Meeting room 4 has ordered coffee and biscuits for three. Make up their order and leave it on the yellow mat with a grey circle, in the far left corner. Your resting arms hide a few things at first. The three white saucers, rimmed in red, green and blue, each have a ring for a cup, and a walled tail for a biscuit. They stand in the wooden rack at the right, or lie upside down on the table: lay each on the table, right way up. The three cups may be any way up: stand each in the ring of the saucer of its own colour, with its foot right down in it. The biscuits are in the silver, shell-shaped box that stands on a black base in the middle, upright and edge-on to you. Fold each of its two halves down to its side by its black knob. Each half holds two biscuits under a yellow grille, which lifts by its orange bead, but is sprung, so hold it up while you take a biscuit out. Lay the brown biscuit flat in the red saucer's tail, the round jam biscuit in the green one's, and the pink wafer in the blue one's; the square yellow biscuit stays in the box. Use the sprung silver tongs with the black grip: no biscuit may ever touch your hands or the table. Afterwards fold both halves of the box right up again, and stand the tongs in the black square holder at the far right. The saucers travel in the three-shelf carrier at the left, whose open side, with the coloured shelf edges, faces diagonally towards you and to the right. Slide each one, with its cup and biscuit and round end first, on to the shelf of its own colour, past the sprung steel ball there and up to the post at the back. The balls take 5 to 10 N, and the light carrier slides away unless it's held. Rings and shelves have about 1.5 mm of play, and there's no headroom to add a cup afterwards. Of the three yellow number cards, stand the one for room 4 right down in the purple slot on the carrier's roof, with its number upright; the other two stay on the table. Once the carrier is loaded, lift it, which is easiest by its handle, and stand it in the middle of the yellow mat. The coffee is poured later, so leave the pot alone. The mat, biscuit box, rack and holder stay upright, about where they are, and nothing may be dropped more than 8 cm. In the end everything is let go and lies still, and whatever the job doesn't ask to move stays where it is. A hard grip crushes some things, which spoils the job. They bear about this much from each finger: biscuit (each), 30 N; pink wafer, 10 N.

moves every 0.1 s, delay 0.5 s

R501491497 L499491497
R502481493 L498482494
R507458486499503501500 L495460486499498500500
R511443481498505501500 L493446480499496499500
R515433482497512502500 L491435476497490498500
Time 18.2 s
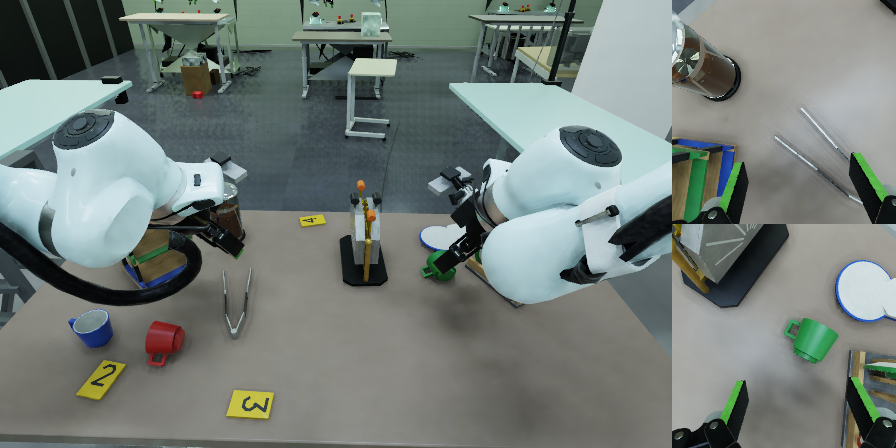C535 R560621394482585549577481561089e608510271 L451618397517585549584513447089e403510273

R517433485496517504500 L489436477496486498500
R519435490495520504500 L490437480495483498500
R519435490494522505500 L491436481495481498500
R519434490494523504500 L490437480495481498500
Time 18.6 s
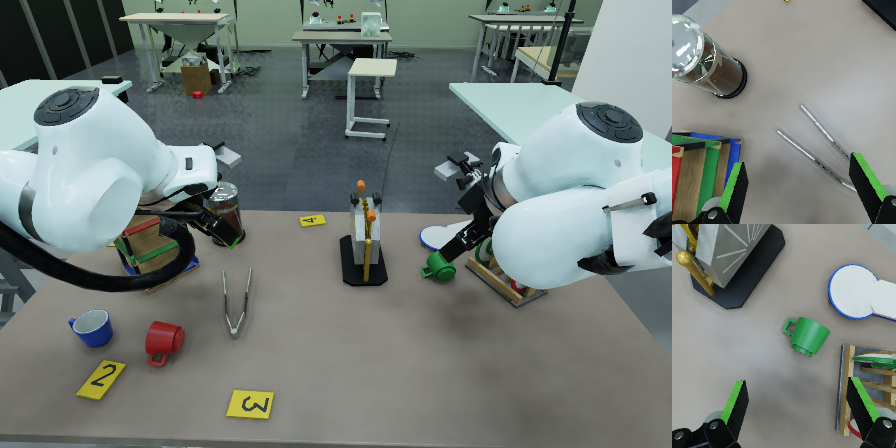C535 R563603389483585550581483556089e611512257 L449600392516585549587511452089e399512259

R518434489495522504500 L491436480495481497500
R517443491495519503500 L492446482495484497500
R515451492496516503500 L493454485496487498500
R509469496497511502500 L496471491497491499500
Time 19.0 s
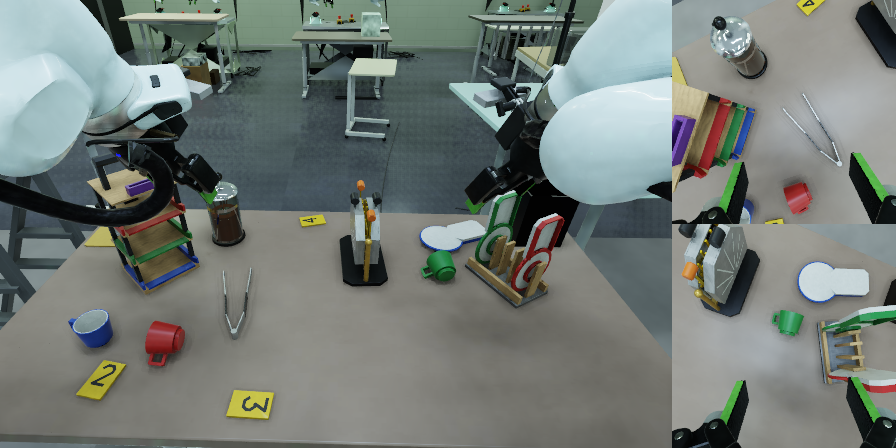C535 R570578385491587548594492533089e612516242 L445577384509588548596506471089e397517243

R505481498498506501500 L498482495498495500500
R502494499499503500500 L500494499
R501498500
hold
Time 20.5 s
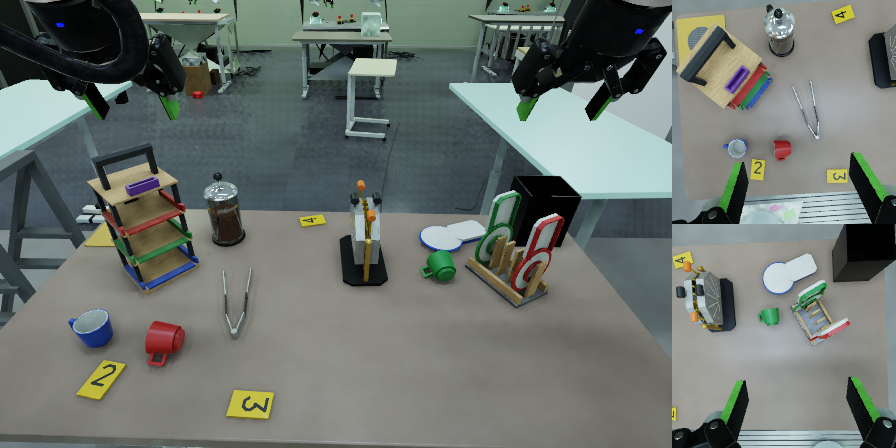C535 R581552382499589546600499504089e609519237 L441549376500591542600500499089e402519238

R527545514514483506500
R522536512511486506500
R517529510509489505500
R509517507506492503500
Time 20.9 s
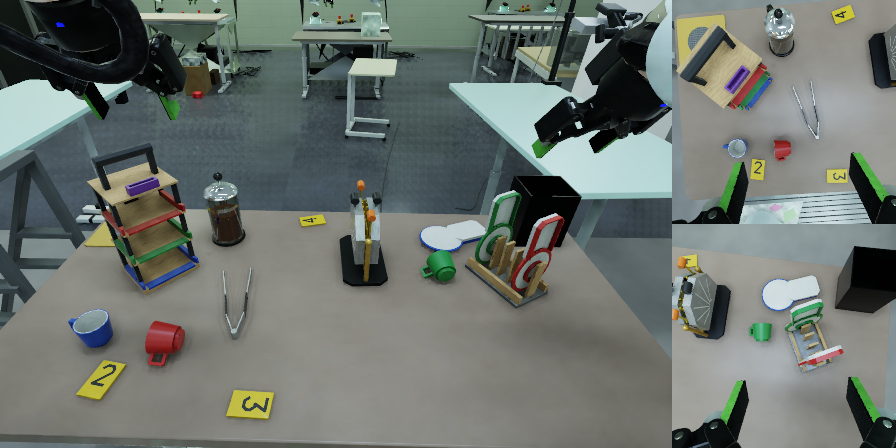C535 R592568386486579559597499524089e617522232 L441549376500591542600500499089e402519238

R507512504504495503500
R502504502502498501500
hold
hold
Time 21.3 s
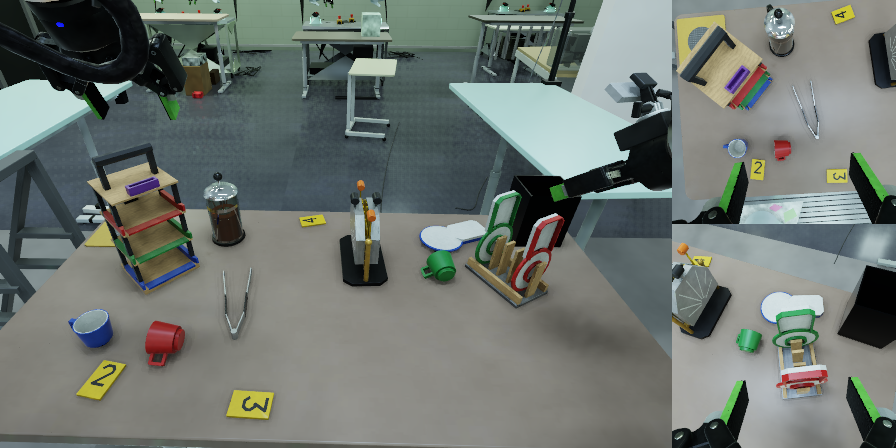C535 R602585391468566567590500543089e633525234 L441549376500591542600500499089e402519238

hold
hold
hold
R499508502
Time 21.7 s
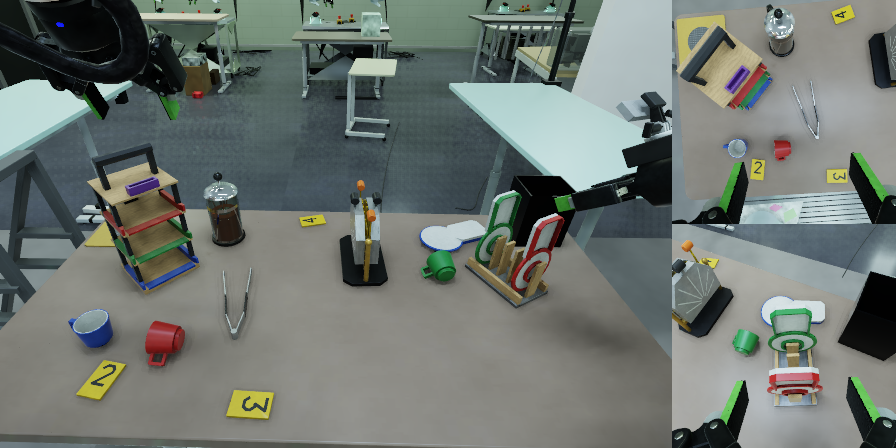C535 R603587392465564568589500546089e638526236 L441549376500591542600500499089e402519238

R499515503
R496529506499499501500
R494536509
R495534509
R496526508
R498516504
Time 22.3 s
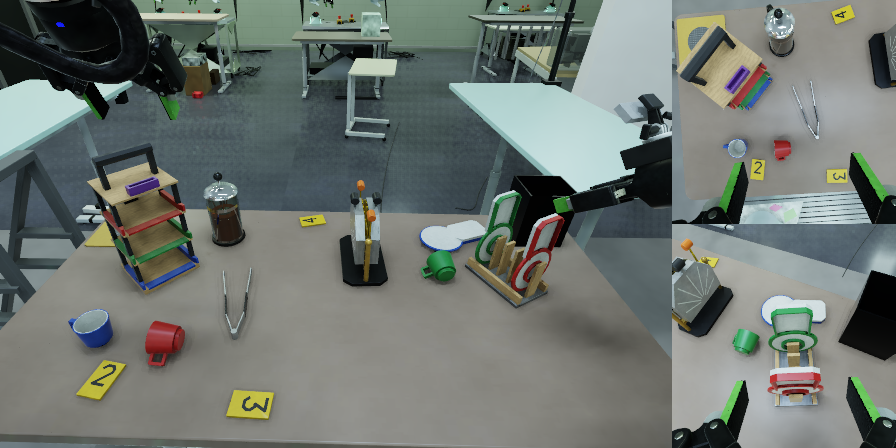C535 R603590392465564568589500546089e639525239 L441549376500591542600500499089e402519238

R499513503
R499507502501499500460
R499503501500500500460
R499500500500500500460
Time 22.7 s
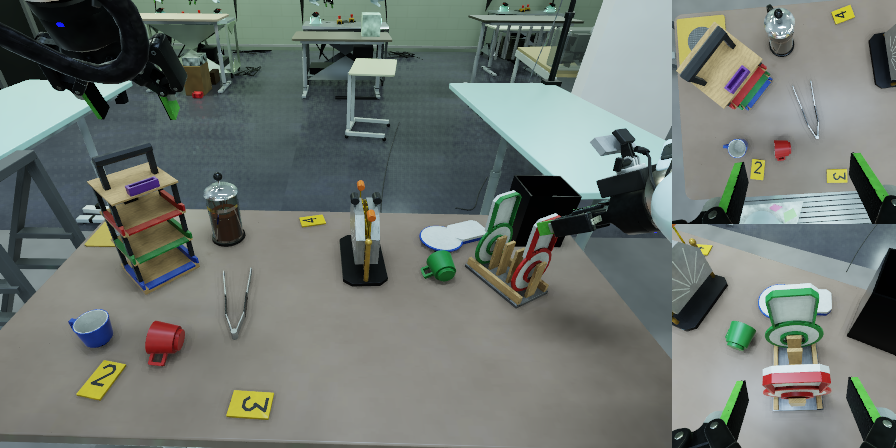C535 R601604395464565567589501546089e644522250 L441549376500591542600500499089e402519238

R499499500500500500460
R500500500500500500460
R500500500500500500460
R500491500500500500460 L499506498498496499500
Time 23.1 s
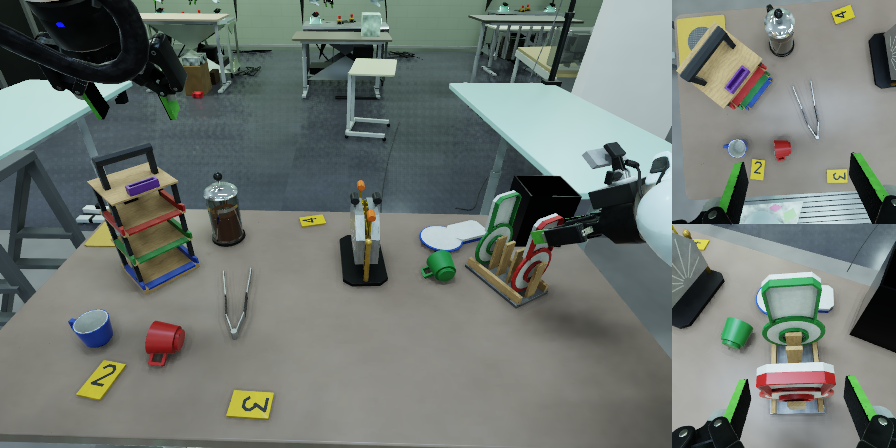C535 R601606396464564568588501547070e646522254 L441549376500591542600500499089e402519238

R500482500 L497512497496492499500
R500463500 L495527495492485500500
R500451499 L493537493488479500500
R498445496498497499490 L492544492485475499500
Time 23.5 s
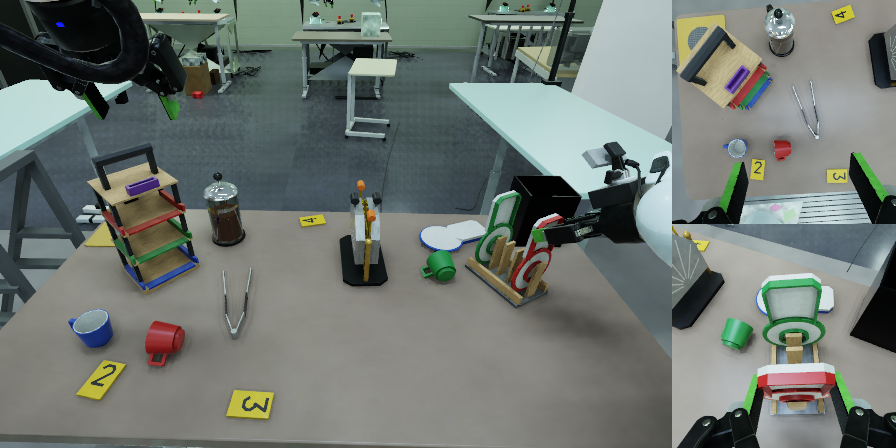C535 R601606396464564568588501547064e645522252 L441549376500591542600500499089e402519238

R496448494496495497490 L492543492485474497500
R486479484490486492490 L492544491485474495500
R478509476485478487490 L492544491486474494500
R474529472483475485490 L492545491487474493500
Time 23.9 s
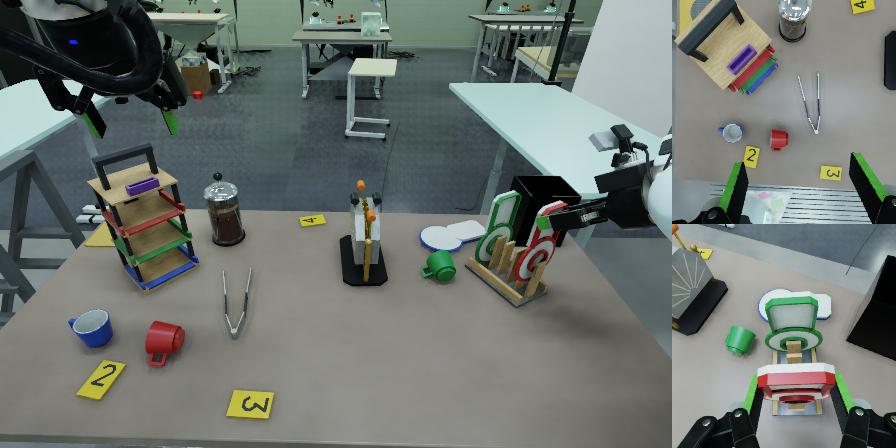C535 R601591396463564567588501547064e641522245 L438562373492596527597501526089e406517242

R476525476485475485490 L493545491488474492500
R476527474486475483490 L493545490489474490495
R478526474488475482490 L492545492490474488495
R477526475491476481490 L492545492491474487492
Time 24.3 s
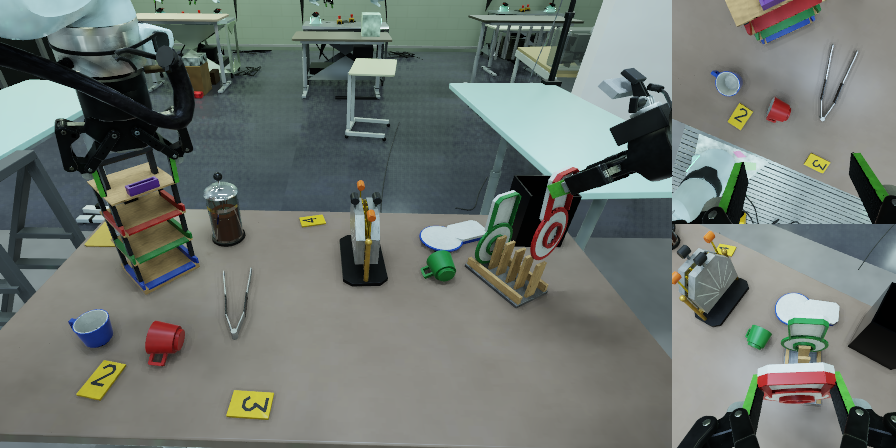C535 R595585389460577550577499564064e637523241 L435578369493600504582503557089e410514249

R477527475492476480490 L493546492492474487500
R477527475495475479490 L494545492494474486494
R477527475496475478490 L494545492496474486500
R478526476499476478490 L494538493497478488500
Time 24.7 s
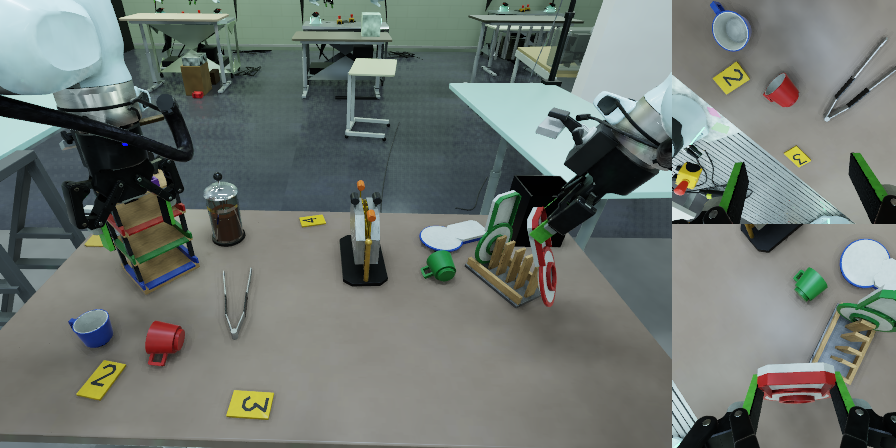C535 R584599376470594515543499590064e635518252 L431599365512598485550507586083e411512256

R478527476500476478490 L495532494498483490500
R478527476503475479490 L498519498499489493500
R478527476504475479490 L498513499500493496500
R477527476508476479490 L500504500
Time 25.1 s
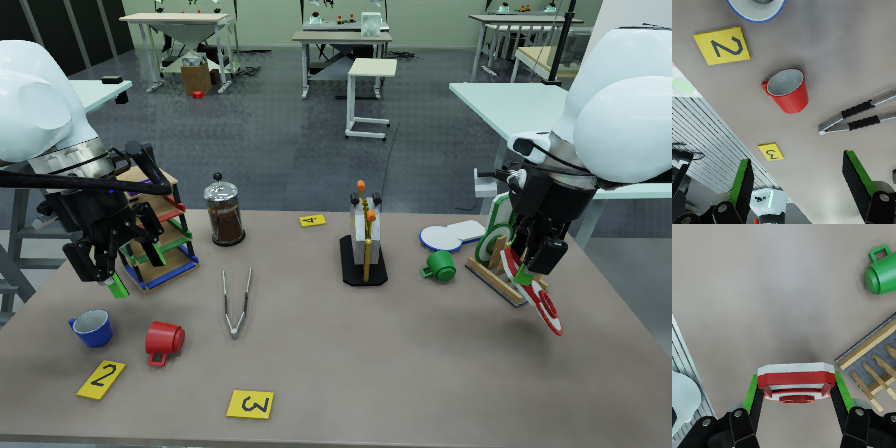C535 R575610366494600502511499599064e629514260 L429615362535592485519509598077e410512259

R476528477509476480490 L500502499
R475528477511475481490
R476527478512475482490
R481527484511481487490
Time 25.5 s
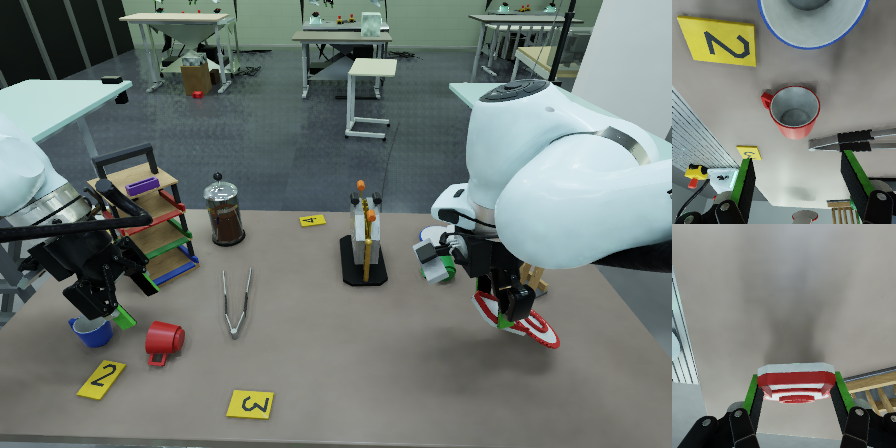C535 R565623354528595510468500595064e619511266 L427625360548587490501511599077e409511261

R486528489508487491490
R494521499504494496490
R496515500502498499490
R498505502
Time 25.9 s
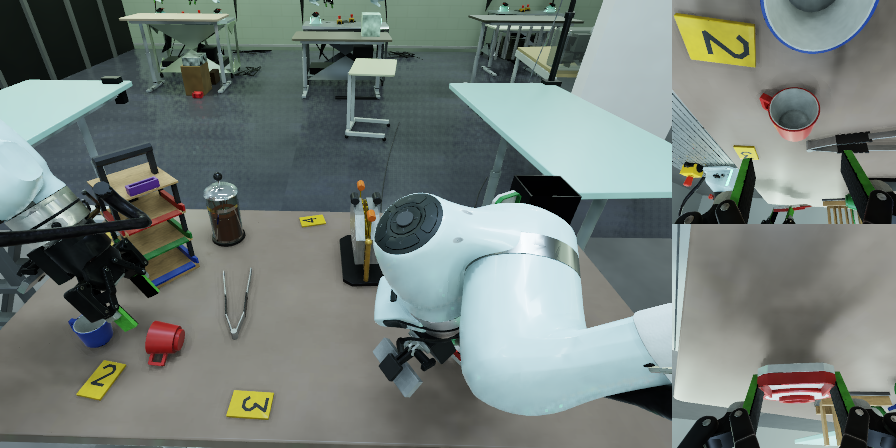C535 R555635344544582537436500577064e609510271 L427625360548587490500511599077e408511261

R499500502
hold
hold
hold
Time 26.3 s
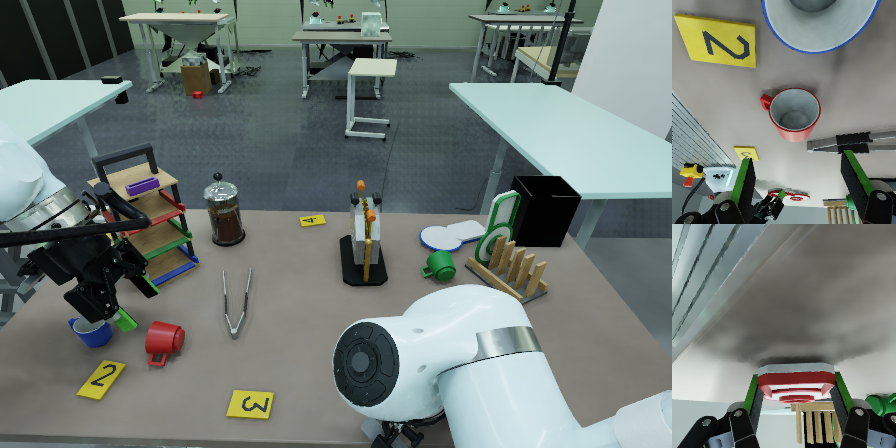C535 R552644341546577544430501572064e601510275 L428625360548587491501510599077e408511260

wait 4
R500499501501500500521
R500499500501500500521
R500499500500500500521
R501500499500500500513
R500494498 L501509500
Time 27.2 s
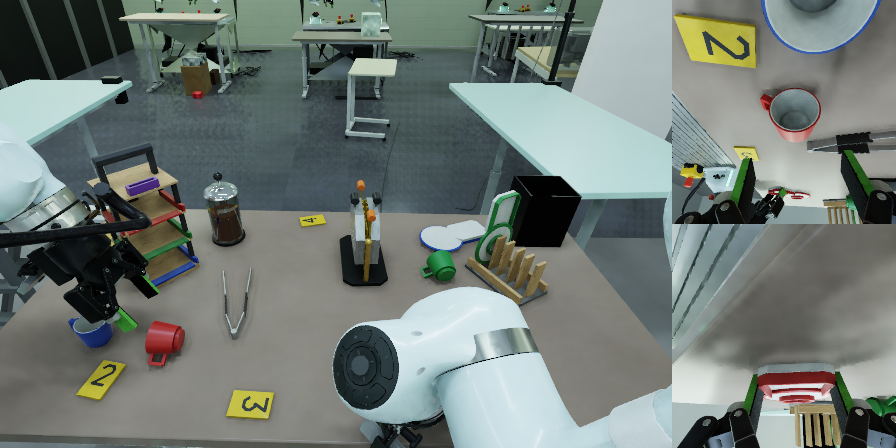C535 R552644342545577545430500571064e600510275 L427625360548587491501510599077e408511260

R498487498 L503518499
R496474496 L507530499500501500500
R495467494 L510535500
R496473494 L509528501
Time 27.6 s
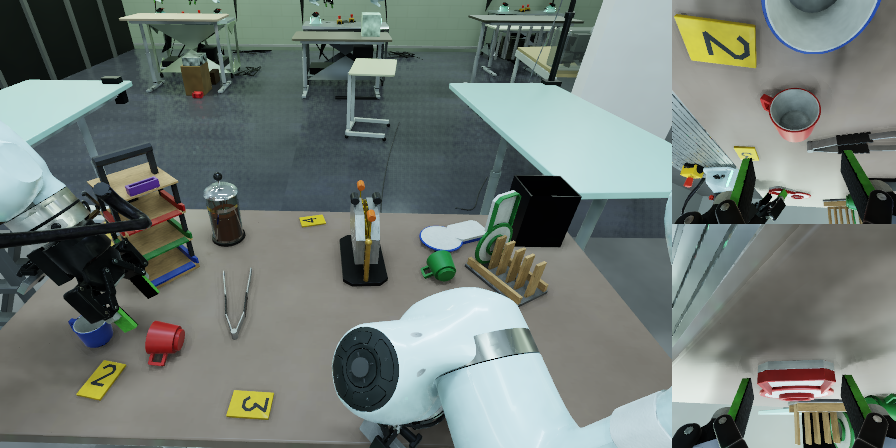C535 R552643342545577545430500571085e601510274 L427626360547588491501510599077e408511262

R498483495 L506519501
R500496498 L503506501500500500460
L502502501500500500460
L501500501500500500460
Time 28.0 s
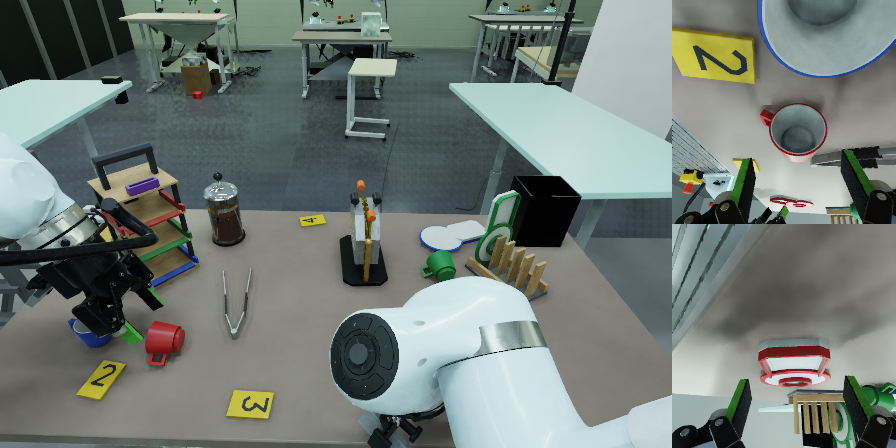C535 R551634341545577545430499571085e605510271 L429636359547588490502511599077e407510266

L501500501500500499460
L501501501500500499460
L501501501500500499460
L501501500500500500460
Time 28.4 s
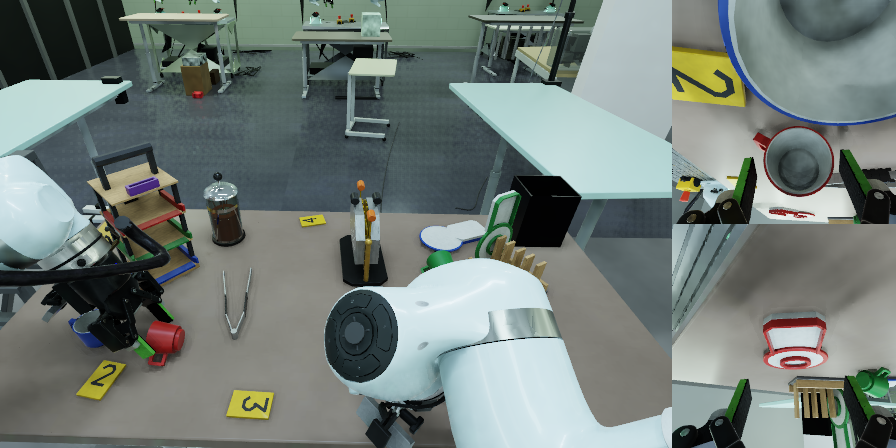C535 R550630340545577545430499571085e609510268 L431640359547588490502510599063e407510271

L500501500
hold
R502497505498504502500 L500492500
R505495509496507504500 L500484500
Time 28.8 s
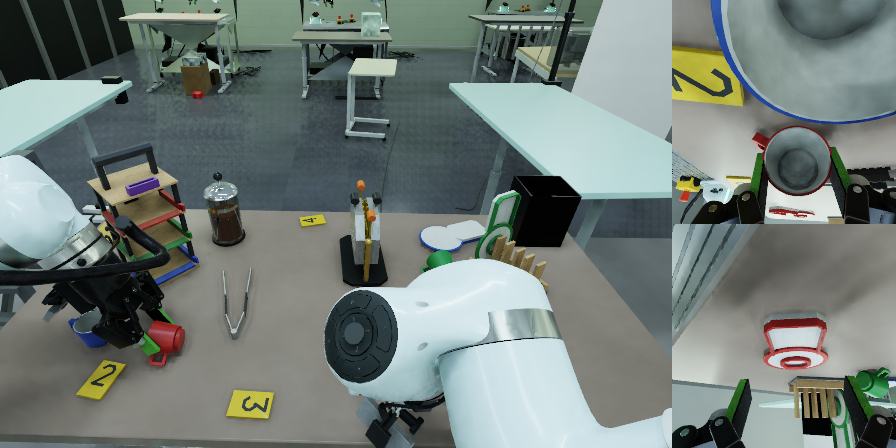C535 R550630340545577545430499571085e609510268 L431640359547588490502510599055e407510270

R511488521493514510500 L505466499500502502490
R516484527491519515500 L509455498500503503490
R519480534489522518500 L533466496502512511490
R519481533490523518500 L553485493503521517490
R518482533491524519500 L569499495504523521490
R518481534493524520500 L563499498506522519490
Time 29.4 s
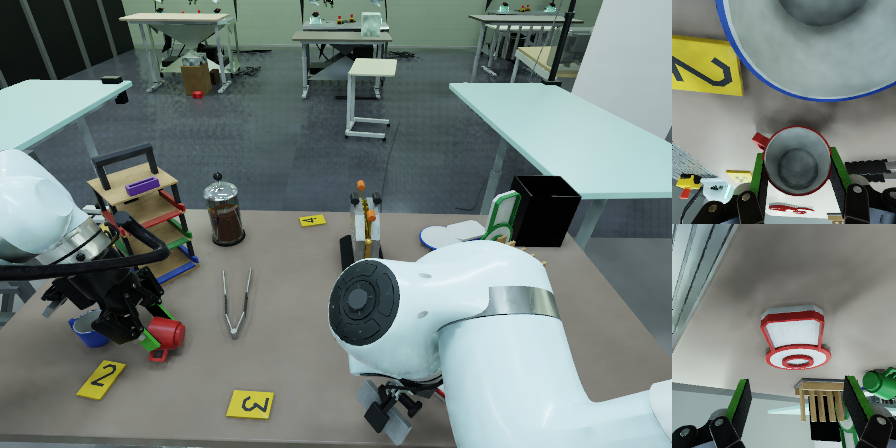C535 R552628343545582536439499579085e611510268 L432635359547588490503510599055e408510267

R518480534496523521500 L558499499508523519490
R518480534498523521500 L561499498509523518490
R518481534500523521500 L562498499511522517490
R519480535501523521500 L561498500512522516490
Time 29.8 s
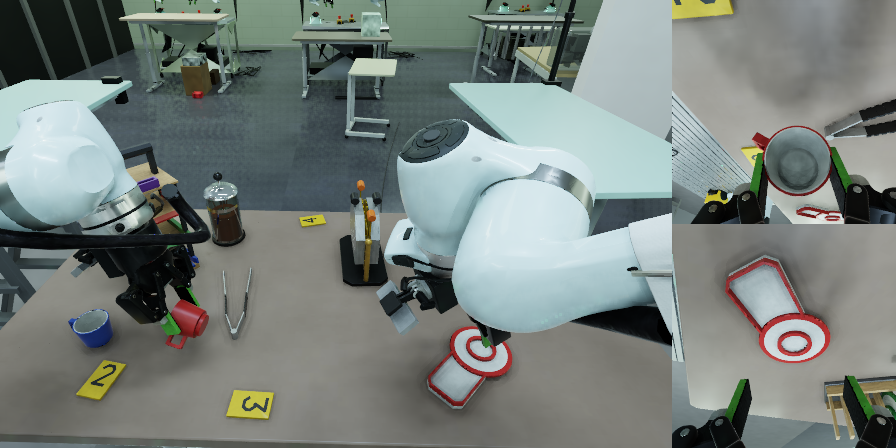C535 R562619359525597508476498597085e617510268 L455626356521597485531508595055e412511262

R518481535503523520500 L562498500515523515490
R518481535505524520500 L563498500516523514490
R519481535508524519500 L562498501517522513490
R519481534510524519500 L563498502518522511490
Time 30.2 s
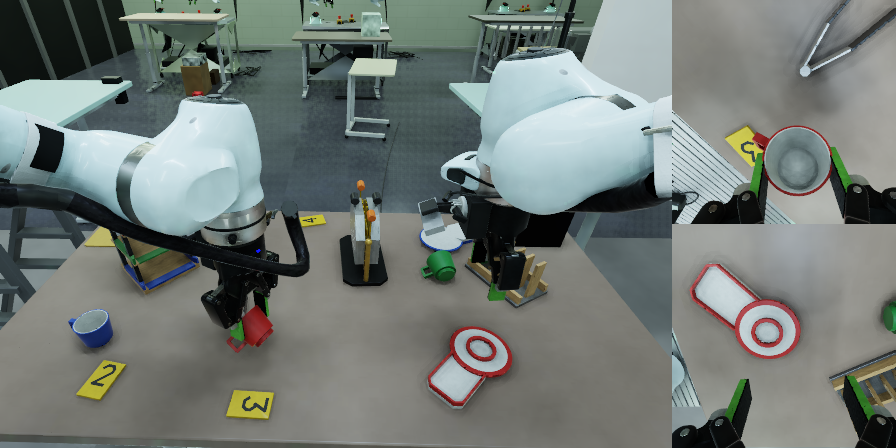C535 R570610374495600502512499599085e621511267 L481626354493600497561507579055e417511272

R519481534512524517500 L565497502520522508490
R519481536513524516500 L564497501521522507490
R519481536514524515500 L564496501522522505490
R520481535515523515500 L565496502521522503490
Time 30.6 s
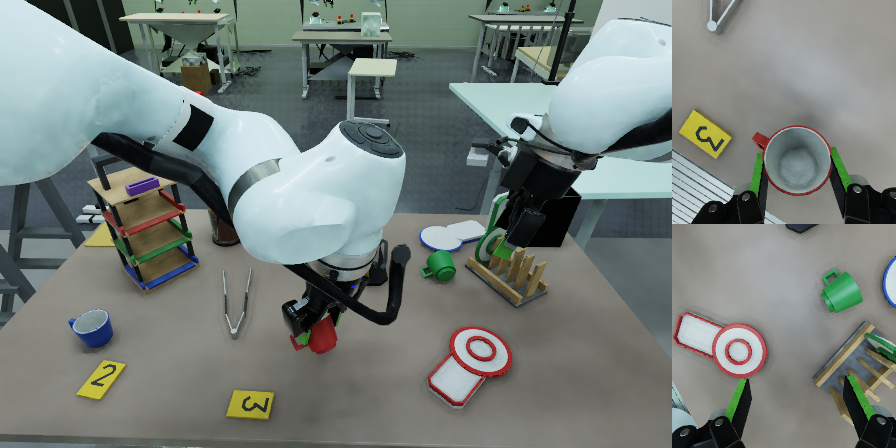C535 R578602389469593517547499588085e625512265 L508626352478595524584506553055e424514290

R517484529514520512500 L565496503521522501490
R513487524511517509500 L565495503521522499490
R508492516507511505500 L556496502518519498490
R506495512505507503500 L546496502515516498490
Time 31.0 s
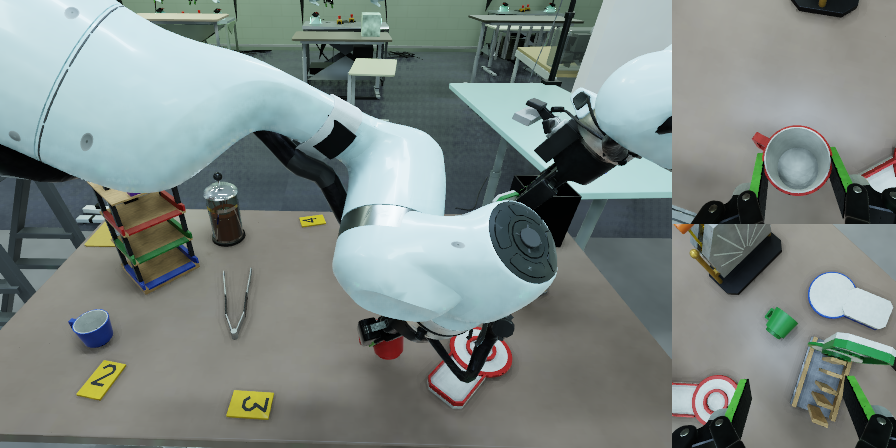C535 R585594402460581543572499569085e629513262 L532626351483583553596503526055e434521304

R503498505502503501500 L530494505510510499490
R502499502 L520495504507506499490
L508495504504502499490
R502499501 L503495503
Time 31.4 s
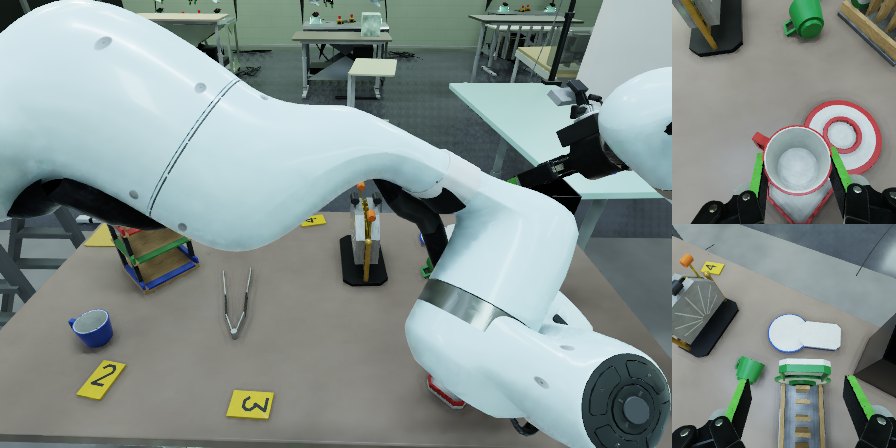C535 R591588412463566565588501548085e631514263 L560626349506564577600501491055e448530307

L500495503
L500495503
L500495503
L501495503
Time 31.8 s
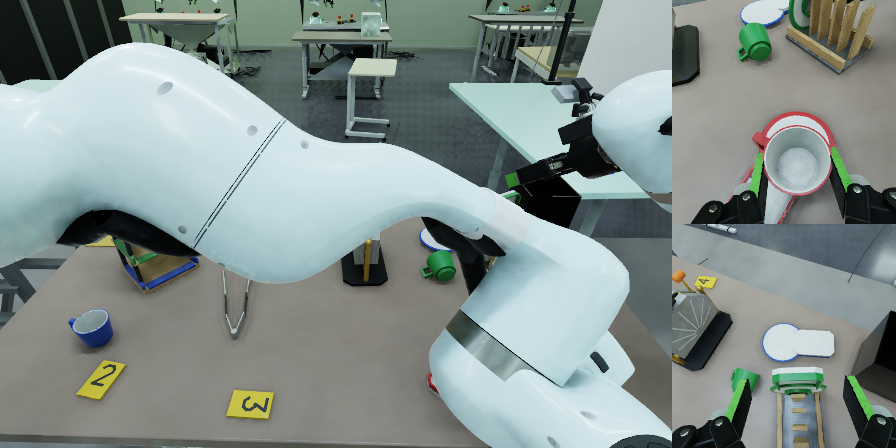C535 R592588413463565567588501547085e631513264 L567626349513558580599502483055e452533307

L500496502
L500498501
hold
hold
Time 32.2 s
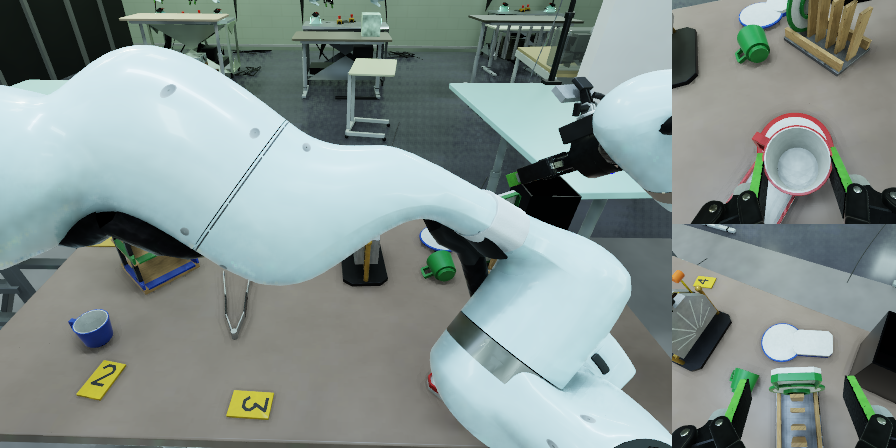C535 R592587413464565567588501547085e631513264 L567625350513558581599501483055e452533307

hold
L501503505
L502507510499501499490
L504515519499503499490
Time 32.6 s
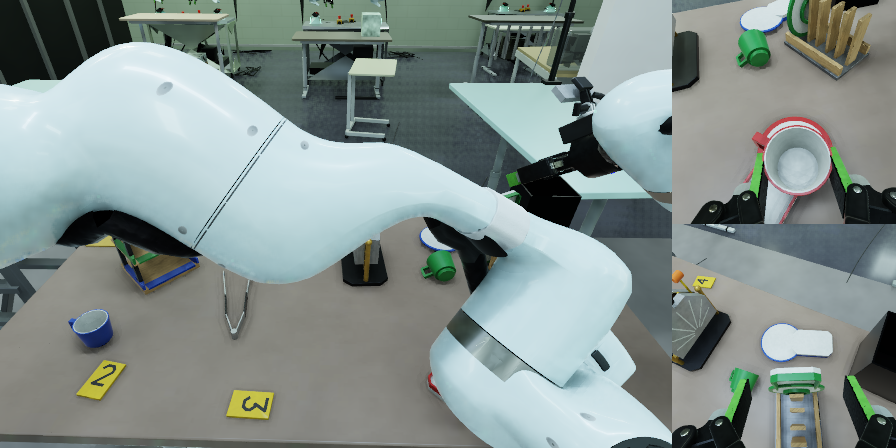C535 R592587413464565567588501547085e631513264 L567625350513557581599501484055e452533307

L505520525498504499490
L504518518
L503513507
L502504499
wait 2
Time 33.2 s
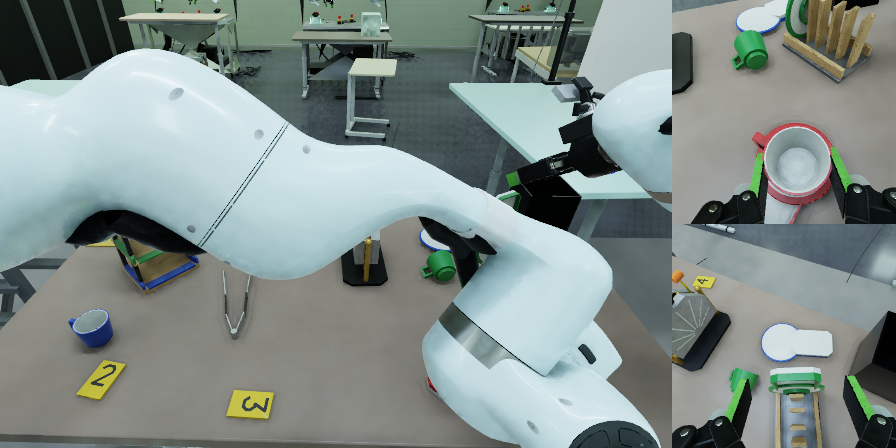C535 R592587413464565567588501547085e631513264 L568631358516558580598500480055e452535309

hold
hold
hold
hold
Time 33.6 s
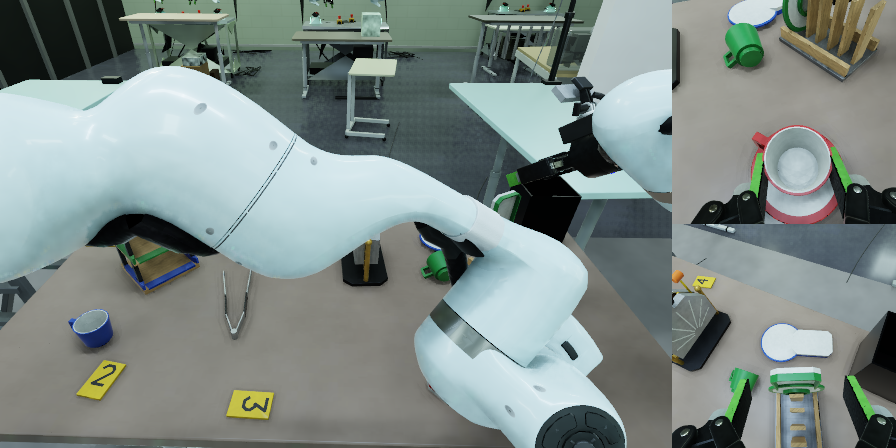C535 R592587413464565567588501547085e631513264 L568633359517558580598500480055e453537311

L501502500
L501505500
L501507500
L501507500
L501504500
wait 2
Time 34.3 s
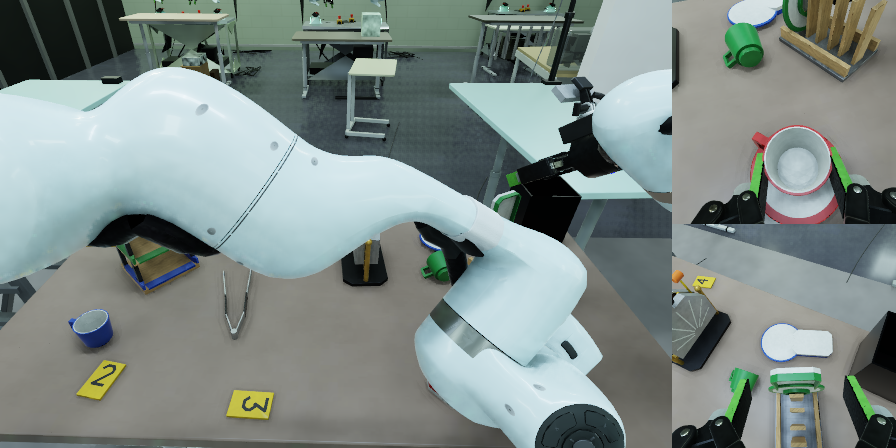C535 R592587413464565567588501547085e631513264 L569634359517558579598500480055e453537311

hold
L500500500500500499521
L500500500500500500521
R499507502 L499500500500500500521
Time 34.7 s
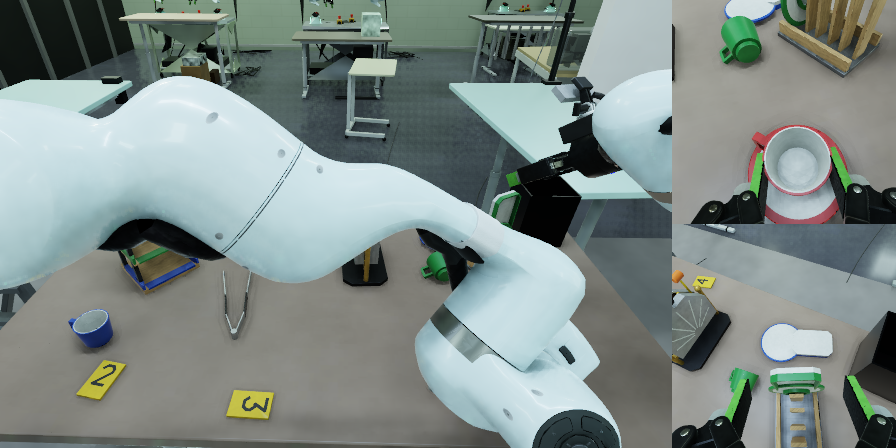C535 R592587413464565567588501547085e631513264 L569636359517559579598500480055e454538312

R498514503 L499499500500500500514
R496527506501500500500 L499493497
R495535508 L498487494
R496534507 L497476490
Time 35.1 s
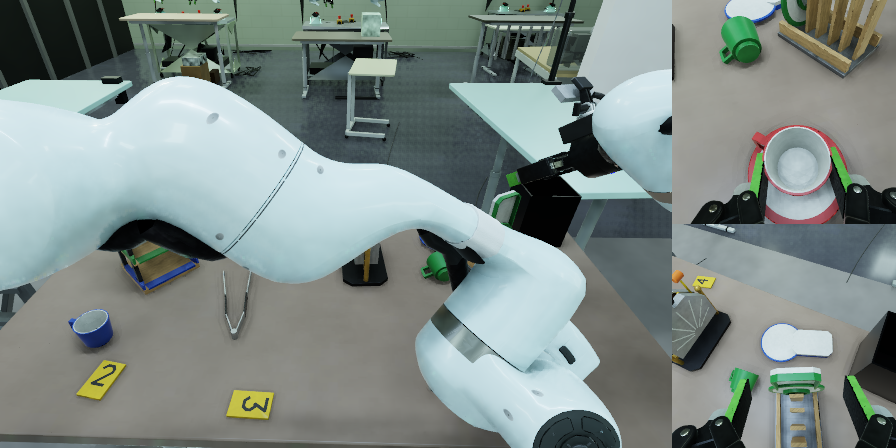C535 R592587413464565567588501547085e631513265 L569636359517558579598499480061e454538312

R497526506501499501500 L496469488
R498516504 L496474490
R499513503 L496484493
R499506502501500500460 L497497498
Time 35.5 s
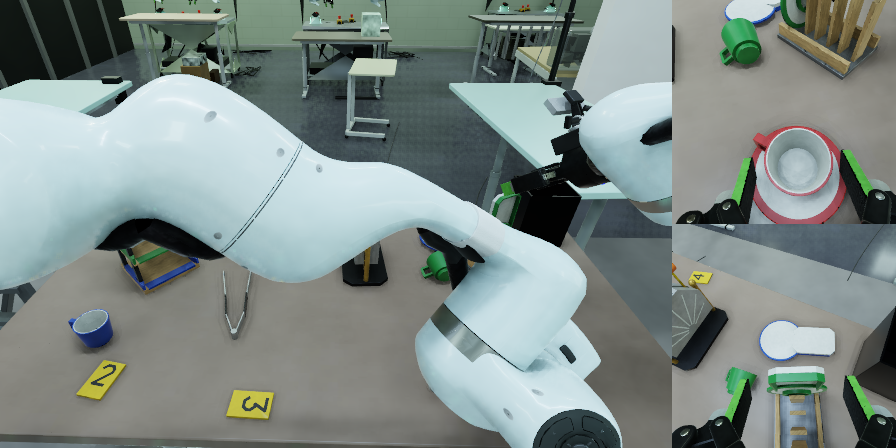C535 R590597415464565567588501547085e633514271 L569633358517558580598499480076e453536310

R499503501501500500460
R500501500500500500460
R500501499500500500460
R500501499500500500460
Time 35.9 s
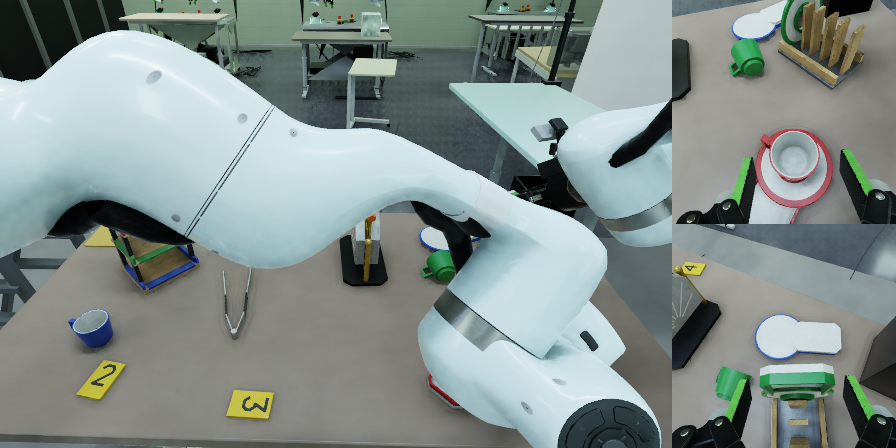C535 R590605417463564567588501548085e638515280 L568623354517558580598499480076e450532307

R500501499500500500460
R500501499500500500460
hold
R500493499 L491497501499500500500
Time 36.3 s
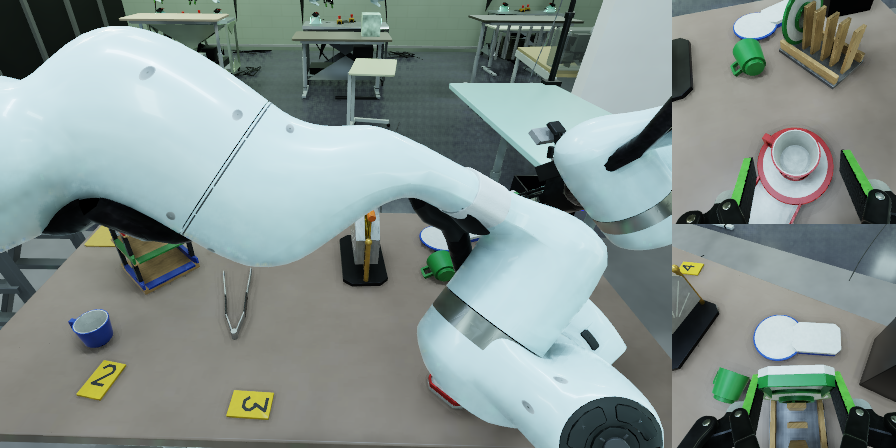C535 R590606417463564567588500547064e639516282 L568623354517558579598499480076e449531306

R500484499 L482494502497500501500
R500465500 L461485504494501501500
R500453501 L446479505491501502500
R499448500 L434476506490501502500
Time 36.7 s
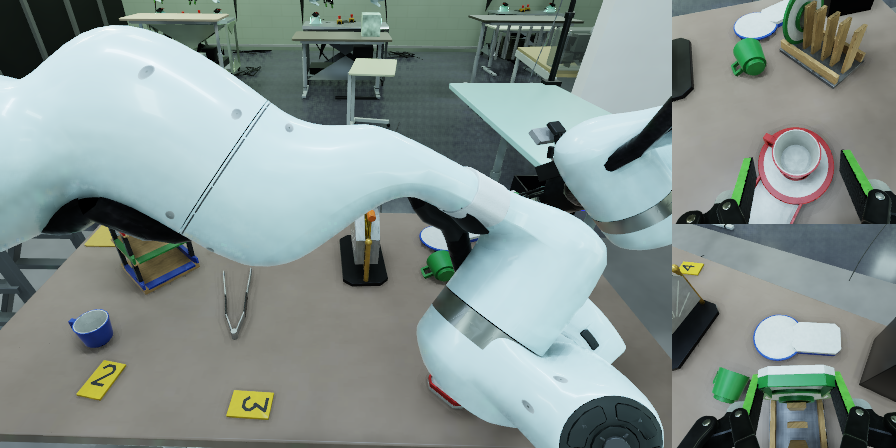C535 R590606417463564568588500547064e638515280 L568623354517558579598499480076e448530306

R499450499498499499490 L435476505489501502500
R489458488493489495490 L436477504489502502500
R480465478488480490490 L435476504489502502500
R476476473485476488490 L435475504490501501500
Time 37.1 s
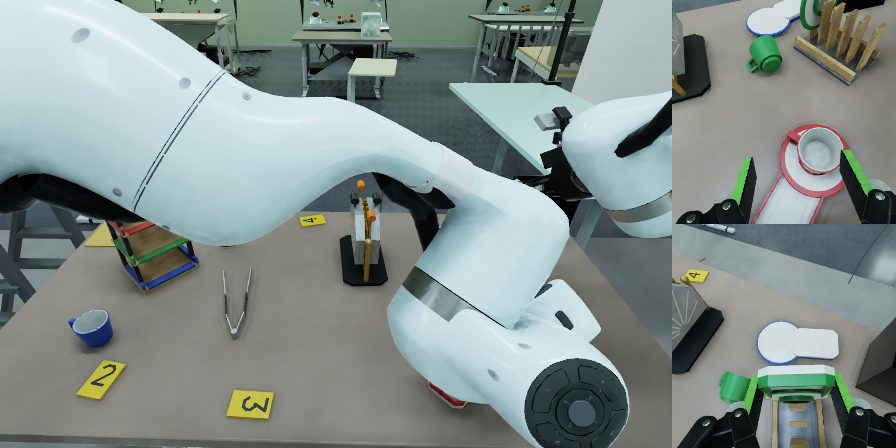C535 R589594417463564568588500548064e634514273 L554618356516564575598500480076e438523299

R475485475486476486490 L436477503489501502500
R474497475487475485490 L437477503489502502500
R474500476489476484490 L437476504488502502500
R475506475490476483490 L437475503489502502500
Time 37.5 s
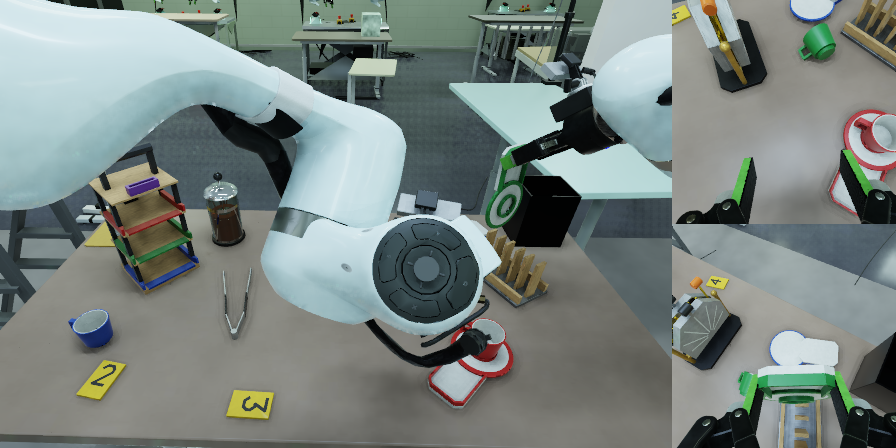C535 R584577412458572555579499561064e627512264 L527607359514575564598500478076e418512278

R475510475492475482490 L438475503489502502500
R475516476494475481490 L438476504489502502500
R476517476495476481490 L437476505489501502500
R476521476498476480490 L438475505490501502500
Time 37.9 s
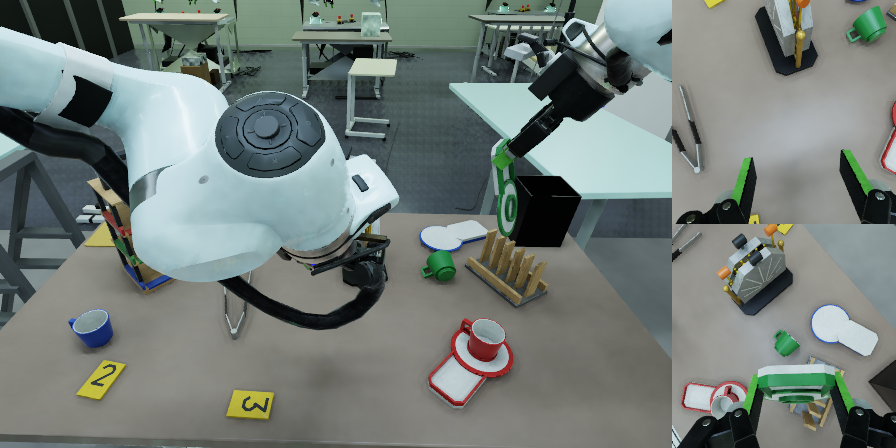C535 R571575399462590521547498588064e623511268 L496596362512585551597500477076e400512257

R476522477499475480490 L438474505490502502500
R476527476502476480490 L437475506490502502500
R476529476503476480490 L437475507490501502500
R476533477506475481490 L447478506491501503500
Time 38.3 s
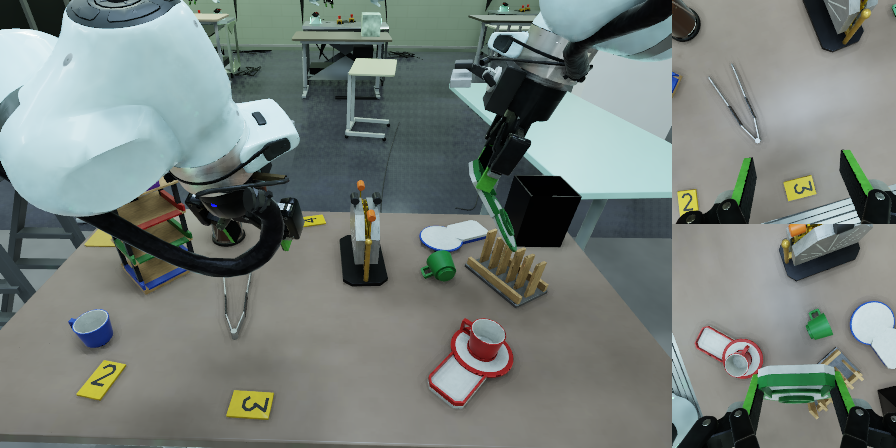C535 R561581389480598504514499599064e618510274 L472588364509592539597500476076e387516250

R475535478508475482490 L455481505492501502500
R476542478510476483490 L471488505495500502500
R476546478512476483490 L481493504
R475551480513476485490 L494498502
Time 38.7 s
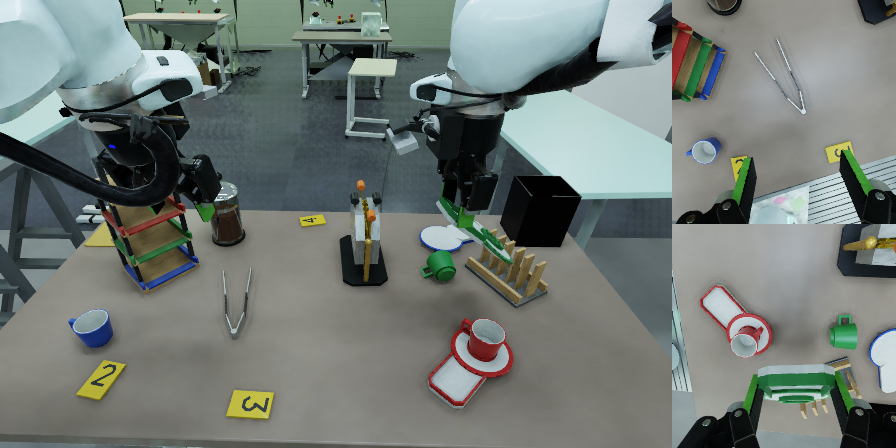C535 R550592378509600503475500597064e611510277 L445577366507597525597500475076e380519246

R475553481513477487490 L497499502
R477554482513478489490 L498499502
R476555483514479490490 L498499501
R483543490510486493490 L499499501
